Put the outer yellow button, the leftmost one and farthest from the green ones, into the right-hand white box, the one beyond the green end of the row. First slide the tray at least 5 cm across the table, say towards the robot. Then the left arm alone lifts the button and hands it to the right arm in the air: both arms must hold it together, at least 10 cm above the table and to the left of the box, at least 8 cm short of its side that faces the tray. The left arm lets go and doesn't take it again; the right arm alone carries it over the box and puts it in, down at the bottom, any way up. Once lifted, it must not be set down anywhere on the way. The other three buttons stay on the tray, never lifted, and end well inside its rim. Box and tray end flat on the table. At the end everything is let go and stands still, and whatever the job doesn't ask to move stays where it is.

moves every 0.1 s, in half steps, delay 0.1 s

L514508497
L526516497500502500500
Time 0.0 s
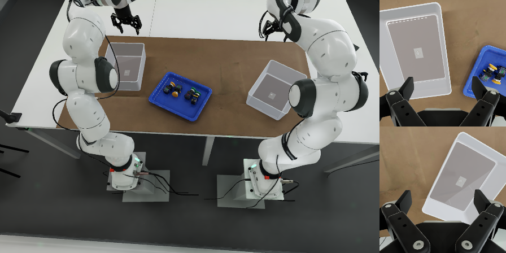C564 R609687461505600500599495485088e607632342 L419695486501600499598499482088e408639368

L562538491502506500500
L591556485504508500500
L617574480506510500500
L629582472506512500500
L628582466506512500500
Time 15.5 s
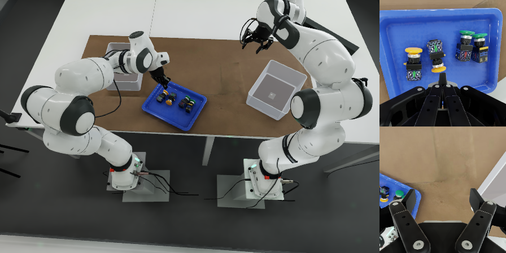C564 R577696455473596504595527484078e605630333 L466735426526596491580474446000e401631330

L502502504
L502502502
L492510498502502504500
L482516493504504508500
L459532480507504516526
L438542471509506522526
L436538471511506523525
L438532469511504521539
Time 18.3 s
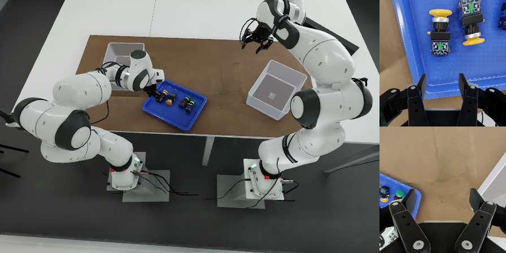C564 R577696455473596504595527484078e605630332 L447749416502600501580499440052e399632319

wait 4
L508502510
L517504519
L532518540498502500500
L545532560
L543532560
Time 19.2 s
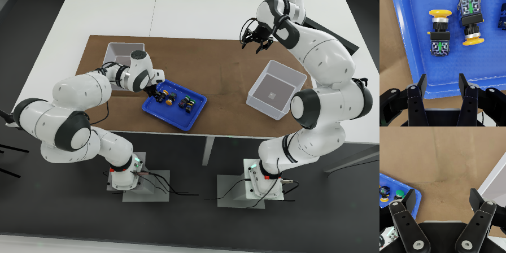C564 R577696455473596504595527484078e605630332 L448749418502600502580500440052e400632321

L539552554
L532560544496502500500
L528560539
L523556529
L519548525
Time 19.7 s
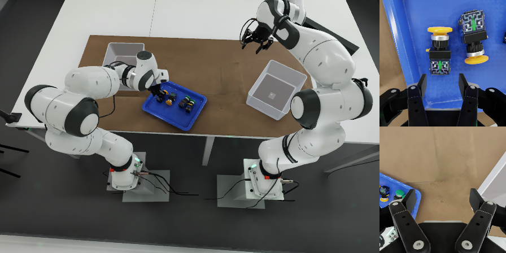C564 R577696455473596504595527484078e605630332 L452757423502600501580499439052e404631331

L517540521
L515536519
L515532519
L513532517
L513532515
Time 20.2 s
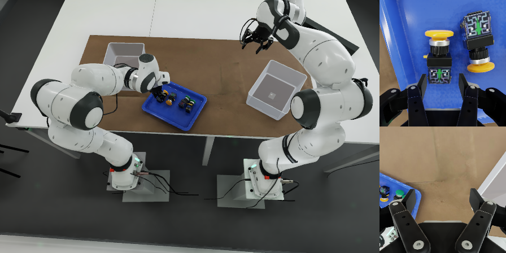C564 R577696455473596504595527484078e605630332 L452762424502600501579499439052e406631336

L513534515
L511530513
L511524513
L511520513
L511516513
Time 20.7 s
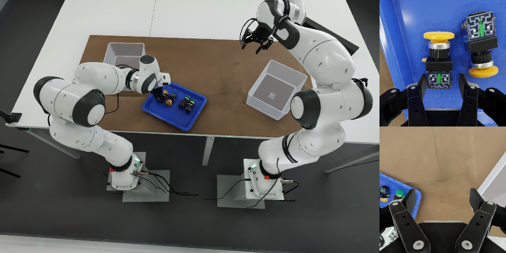C564 R577696455473596504595527484078e605630332 L453764424502600501579499439052e408631338

L511514513
L509514514
L509514512
L508510510
L506506508
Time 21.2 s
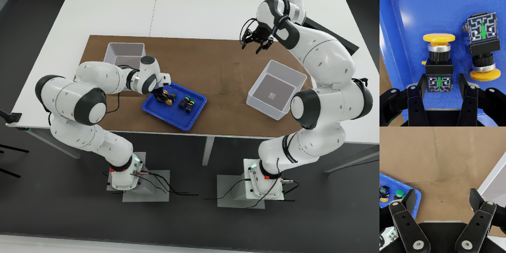C564 R577696455473596504595527484078e605630332 L453766425502600501579499439052e408631340

L506500506
L504498502
L502496500
L500496496
L500496496
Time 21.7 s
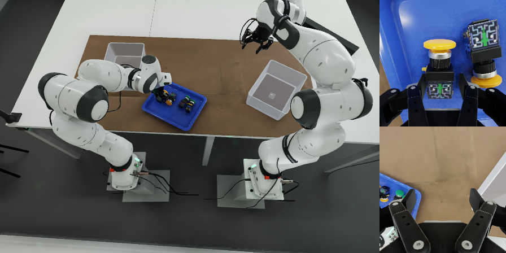C564 R577696455473596504595527484078e605630332 L454766426502600500579499439052e409631342

L500496494
L500496494
L498496496
L498496496
L496496496
L496496496
L496496496500500500460
L496496496500500500460
L496496496500500500460
L496498496500500500461
L498498498500500500461
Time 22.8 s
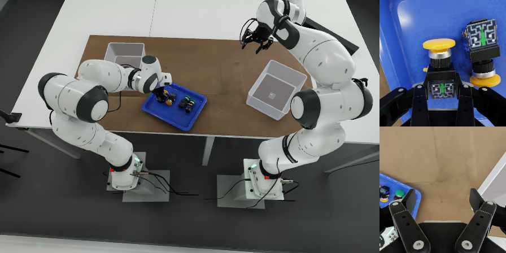C564 R577696455473596504595527484078e605630332 L454766426502600500579499439039e409631341

L498498498500500500461
hold
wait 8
L500484500
L500470500
L504430500498496494490
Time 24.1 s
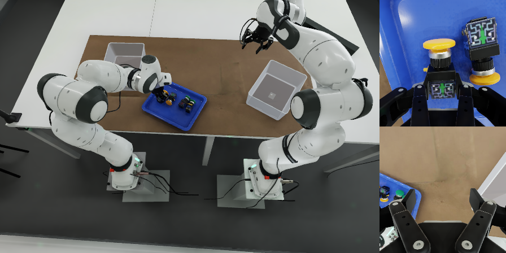C564 R577696455473596504595527484078e605630332 L454765425502600500579499439039e408631339

L508394502495494488490
L530368503489488477490
L550356506484484465490
R486504493500500504500 L584370506482482457490
R471508487502502508500 L609392511480480455490
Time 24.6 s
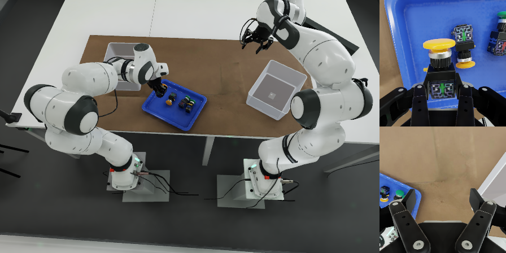C564 R577696455472596504595528484078e605630331 L457744424515599495583485447039e403631330

R436518471505502518500 L637422513480482455490
R408526455505504528500 L653442516478482457490
R385534440508504534494 L665456520476482459490
R372538428510506538494 L669468526476480459490
R368540422510506538492 L674472529474480461490
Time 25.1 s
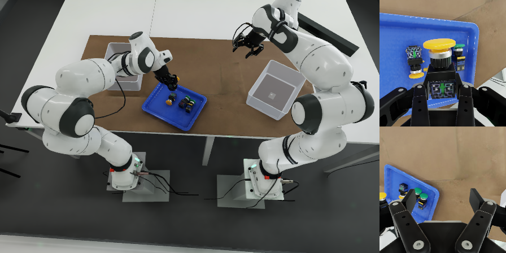C564 R562700451457590507588543482075e605630327 L479730423540591489581459459039e402631330

R368540420510506538500 L676474533476478461490
R374538422510506538495 L672476538478478463490
R378534428510504536500 L666478538478478465490
R407524441507502528500 L636486535483482473490
R432514455505500520500 L608492533487486479490
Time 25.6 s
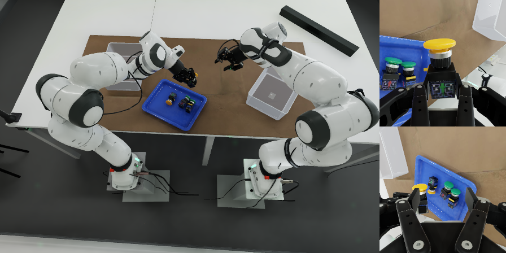C564 R535710439435574515572567481067e605630317 L509723424564575483571434476039e408631339

R461500472503500512500 L572498530491490486490
R477490485502498508500 L547502528494492492490
R486486491 L533504526496494494490
R486484491 L529504525498494494490
R488486491 L529506525498494494490
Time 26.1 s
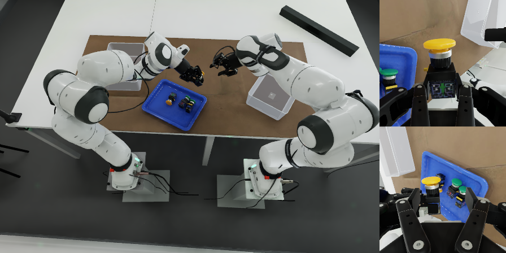C564 R531712436432571517569570481067e605630315 L514722425567572483569431479039e411632343

R488486491 L529506525498496496490
R490488491 L525508521
R492490492 L519508517
R496494496 L511506511
L500502506
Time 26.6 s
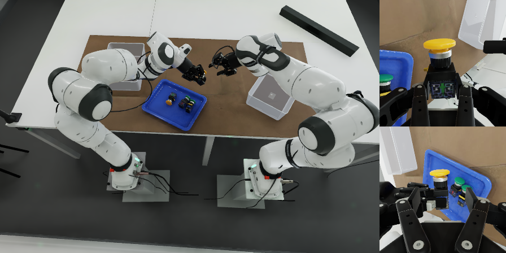C564 R529710435431570517568571483067e605630314 L518723428568571483569430482039e413632346

L494496502
L492494498
L494494496
L494496492
L496496492
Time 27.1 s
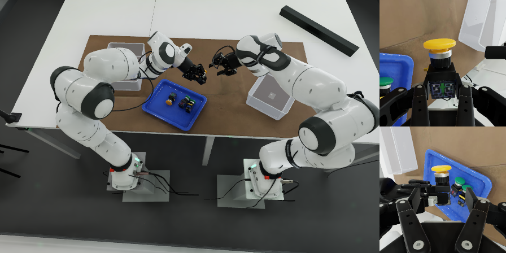C564 R530710435431570517568571483067e606630314 L518723429568571484569430482039e414632347

L496496492
L496496492
L494496492
L494498492
L494500492
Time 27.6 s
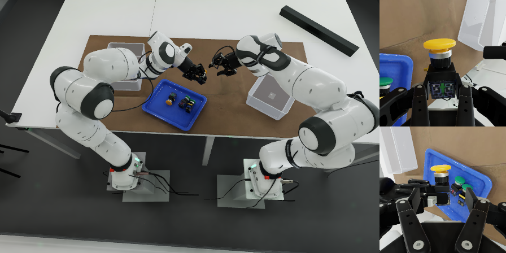C564 R530710435431570516568571483067e606630314 L519722429569571484568430481039e414632347

L494502494
L494504494
L496504496
L498502498
hold
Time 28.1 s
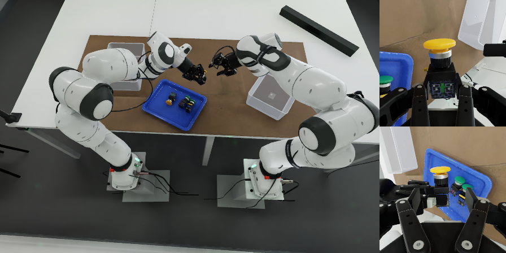C564 R530710435431570516568571483067e606630314 L518723428568571483569430481039e413632346

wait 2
R490508502
R480514503
R458532506
R442546509
R441554515
R445556519
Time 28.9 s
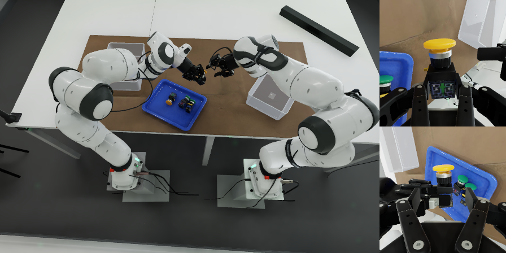C564 R525712434430570516567572483067e605630316 L518723428568571483569430481039e413632346

R453548522
R459536524
R463528526
R467522524
R469518524
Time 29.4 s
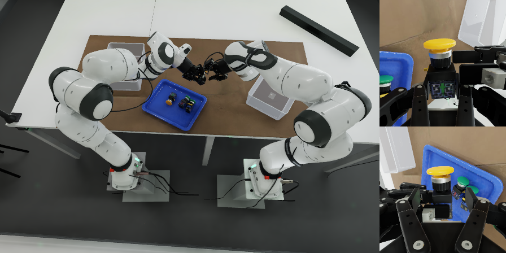C564 R519720435430570515568571482067e603630322 L518723428568571483569430481039e413632346

R473514521
R475514521
R475516519
R473518519
R477516519
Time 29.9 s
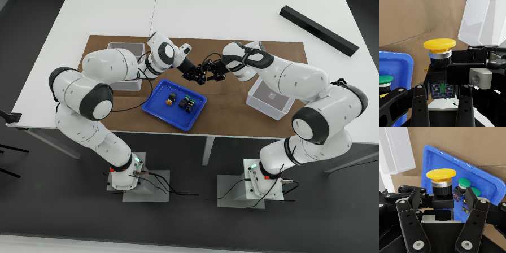C564 R516722435430570515568571482067e602630325 L518723428568571483569430481039e413632346

R479512519
R483508519
R485506519
R485504517
R485506517
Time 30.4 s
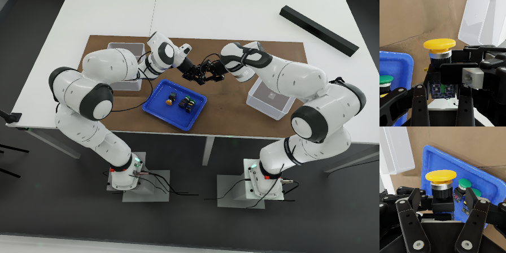C564 R516722436431570515568571482067e601630326 L518723428568571483569430481039e413632346

R487506515
R491506510
R494504506
hold
hold
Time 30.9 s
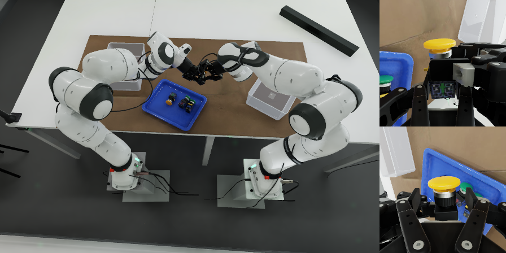C564 R514724438431570516568571482067e600630329 L518723428568571483569430481039e413632346

R502496498
R502496496
R502496496
R502496496
R504496496
R504496496
R504496496
R504496496
R504498496500500500460
R504496496500500500460
R504498496500500500460
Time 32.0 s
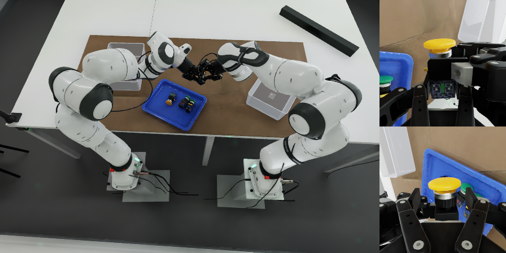C564 R513723438431570516568571483051e600630329 L518722428568571483568430481039e413632346

R504498496500500500460
R502498494500500500465
R498496494500500500470 L502502498
R498496494500500500470 L502502498
R498498494500500500470 L502502498
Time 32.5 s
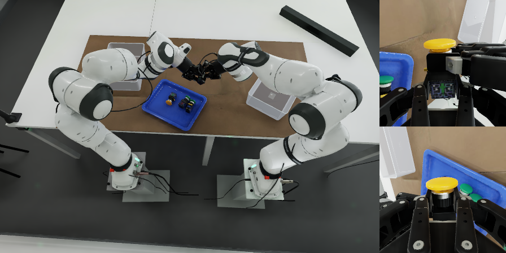C564 R514723438431570517568571483031e600630329 L518722428569571484568430481039e413632346

R498498494 L502502498
R498498494 L502504498
R498498494
R498498494
R496498496
R496498496
R496498496
R496498498
R496498498
R496498498
R496498498
R496498498
R496498498
R496498498
R496498498
R496498498
R496498498
R496498498 L498504502500498500527
R496498498 L498504502500498500527
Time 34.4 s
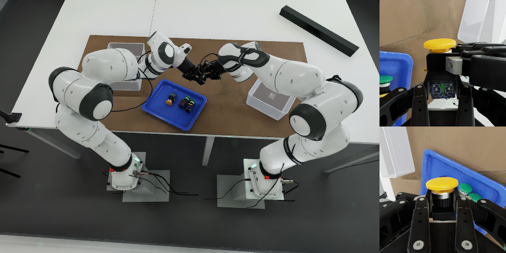C564 R514723438431571517568571483031e600630328 L518722428568571483568430481039e413632346

R496498498 L498504502500498500527
L498502502500498500521
R510504509 L498500500500498500508
R512510509
R512512509
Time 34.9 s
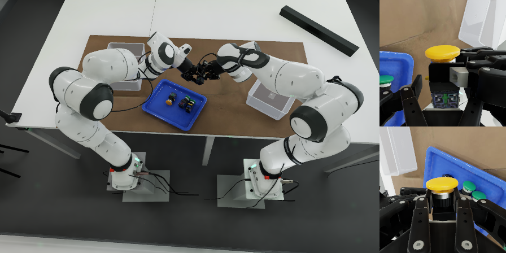C564 R512721436431570517568571484031e600630327 L518723428568571483569430481066e413632346

R512512509
R510512509
R508512508
R504510508 L500498496
R502508506 L500498496
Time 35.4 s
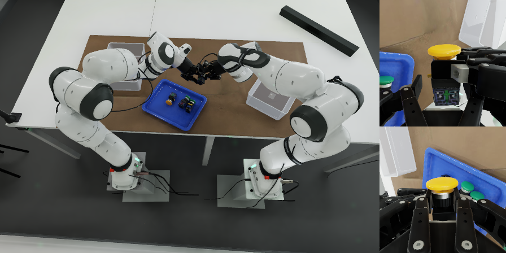C564 R514722437431570517568571482031e600630327 L518723428568571484569430482066e413632346

R498506506 L490486498
R498504506 L478476499
R498502506 L452450500
R498500506 L426426502
R516498505500498496490 L404408501
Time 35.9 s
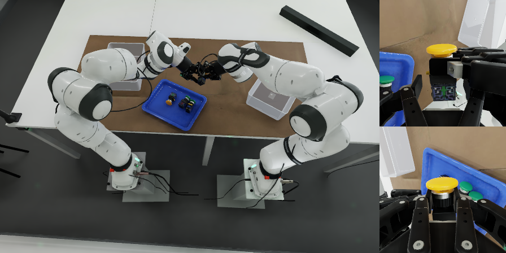C564 R514724437431571516568571482031e601630328 L515719429569571485569430482066e411632344

R536496506500498492490 L394400497
R574496504497498486490 L412418492
R604492501495500480490 L435442489
R634488495493502476490 L461472486
R652482488493502472490 L477494487
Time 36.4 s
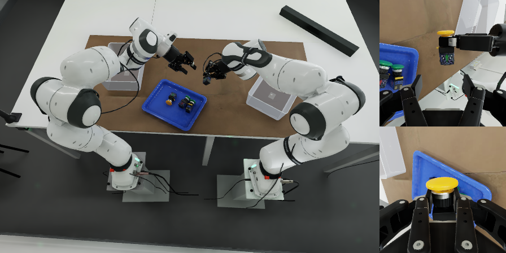C564 R526725440437577514575564482031e602630327 L502704431570570485568429482066e405631337

R661480480495504470490 L483502487
R665484476495504470490 L483504489
R661488472495504470490 L485502489
R655490470495504470490 L486500491
R655492472495504470490 L486500493
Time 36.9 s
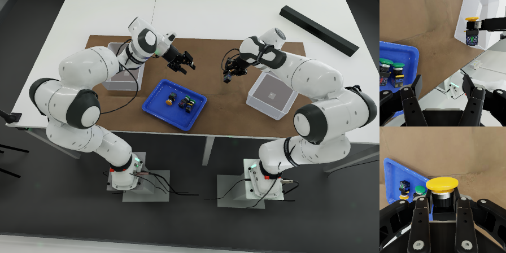C564 R556724440452587510585549479031e605630321 L501705430569571484568429482066e404631336

R657492474495504470490 L488498495
R653490476495502470490 L492496496
R649488479495502470490 L496496496
R649486483495502470490 L498498496
R652484486495502470490
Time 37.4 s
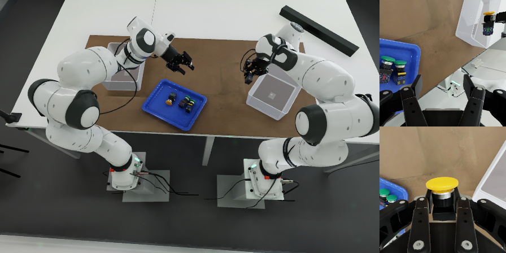C564 R586725438469595505592531477031e606630318 L500705429569571484569430482066e404631335

R654484488494502468490
R656484490494500468490
R648496493494500468490
R640508497494498468490
R624542500495496472490
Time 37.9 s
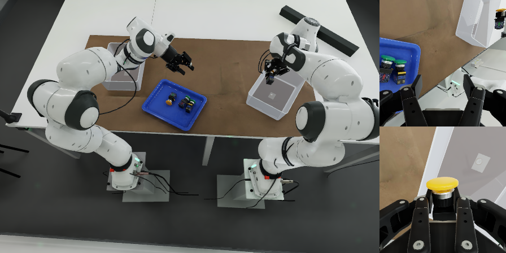C564 R613724436487599502596513474031e606630319 L500705429568571484569430482066e403631335

R612572504495496476490
R585608510497496484490
R561638509500496490490
R534648506500494494490
R518646503502494496490
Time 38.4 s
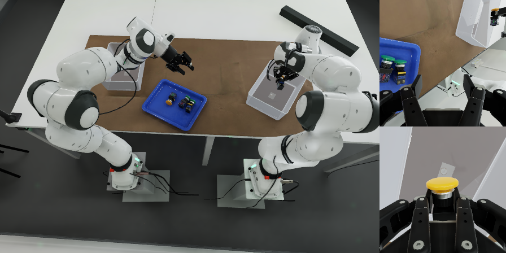C564 R631742436498600498596502473031e608630328 L500705429568571484569430482066e403631335

R510622502502494496490
R506602502504496496490
R506574502504496496490
R504554502504496496490
R504536502504496496490
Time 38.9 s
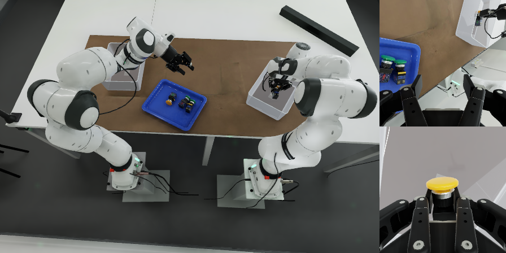C564 R631761436498600497596501473031e611631339 L500705429568571484569430482066e403631335

R504524502506496496490
R502514502506496496490
R502508500506496496490
R502504500504496496490
R502502500504496496490
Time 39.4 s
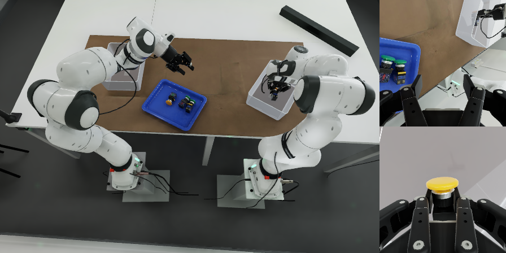C564 R631765436498600497596501473031e611632342 L500705429568571484569430482066e403631335

R502502500504496496490
R502502500504496496490
R500502500504496498490
R500500498
hold
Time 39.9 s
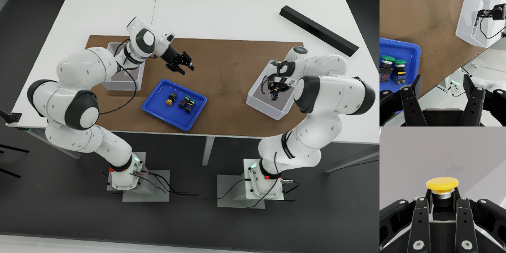C564 R632765437499600498597500475031e611632342 L500705429568571484569430482066e403631335

hold
hold
hold
R498498496
R498498496
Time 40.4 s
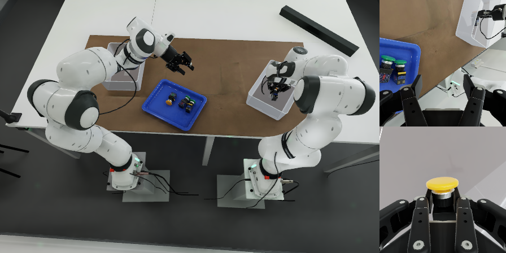C564 R632765437500600499597500476031e611632342 L500705429568571484569430482066e403631335

hold
hold
R498498496500500500534
R498498496500500500534
R498498496498500500534
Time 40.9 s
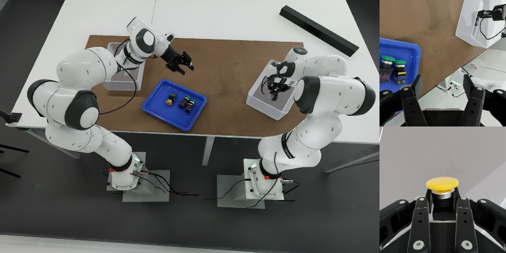C564 R632765436500600499597500476039e611632341 L500705429568571484569430482066e403631335

R500498498500500500526
R502494502500502500513
R504494504
R504494502
R502496502
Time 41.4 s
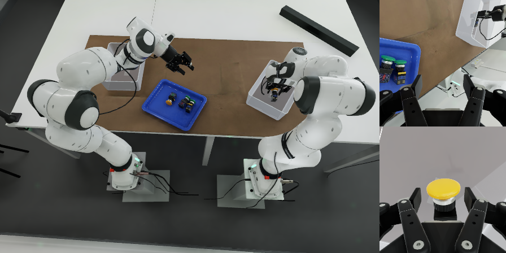C564 R632765436500600499597500476064e611632341 L500705429568571484569430482066e403631335

hold
hold
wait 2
R500488500
R500476500
R500440502
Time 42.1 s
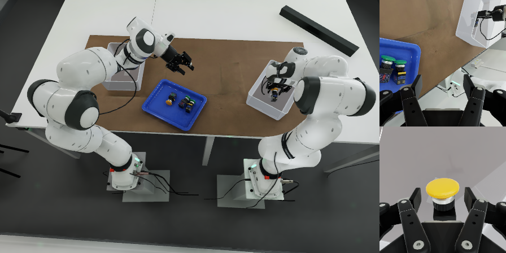C564 R632765436500600499597500476064e611632339 L500705429568571484569430482066e403631335

R500408504
R500372506
R502350504
R502352504
R502366502
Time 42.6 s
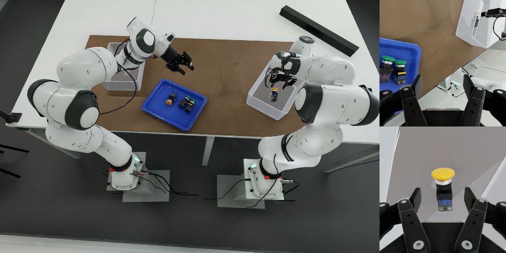C564 R631743436499600499597500476064e609630330 L500705429568571484569430482066e403631335

R502404504
R502438506
R502474508
R502494508
R502502508
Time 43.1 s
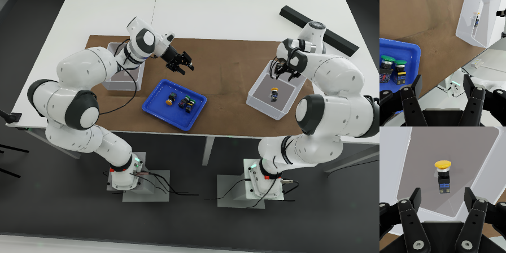C564 R631730435500600500597500476064e607630322 L500705429568571484569430482066e403631335

R502504508
R502502510
R504502510
R504502510
R502504510
R502504508
R500506508
R500506506
R500504504
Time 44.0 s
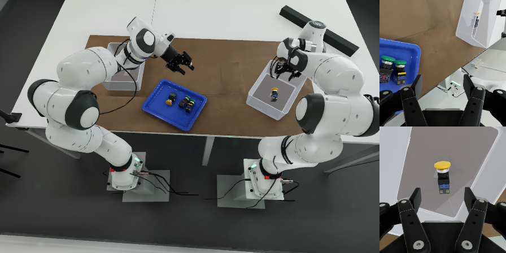C564 R632730436500600499597500475064e607630323 L500705429568571484569430482066e404631335

hold
hold
hold
R498498498
R498498498
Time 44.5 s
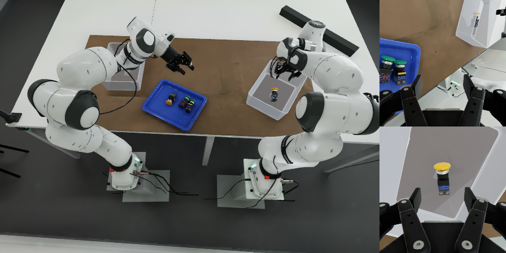C564 R632730437500600499597500475064e608630324 L500705429568571484569430482066e404631335

R498498498
R498498498
R498498498
hold
hold
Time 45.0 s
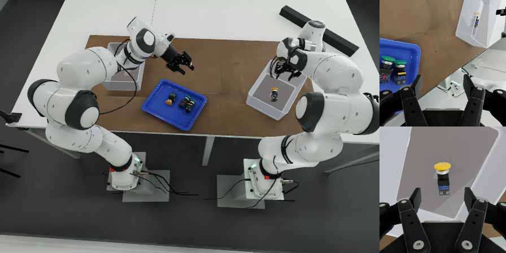C564 R632730437500600499597500475064e608630324 L500705429568571484569430482066e404631335

hold
hold
hold
hold
hold
